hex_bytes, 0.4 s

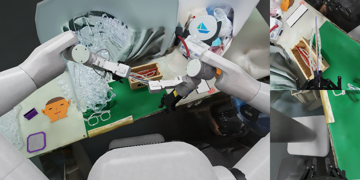R 127 666 174, -41 86 -31, -18 26 95, 21. L -39 615 324, 64 77 9, -33 37 -87, 3. Camera 844, 0 93 37, 100 0 0

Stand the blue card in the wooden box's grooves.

800800800800800800AFA8237728877E37404A2FFF
